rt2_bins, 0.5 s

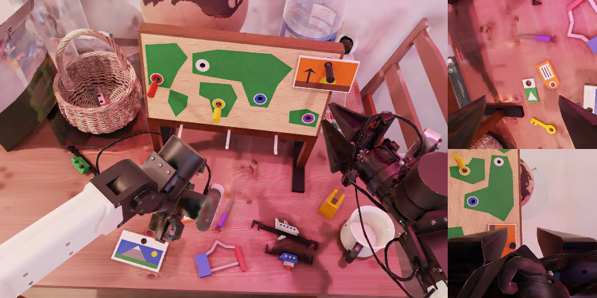R 344 -179 379, 88 48 -5, 8 -4 100, 38. L 302 51 184, 39 -23 -89, -83 32 -45, 79. Camera 0 4 849, 52 -3 -85, -1 -100 3

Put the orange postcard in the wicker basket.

0 162 106 115 126 144 97 144 153 99 160 100 91 118 11
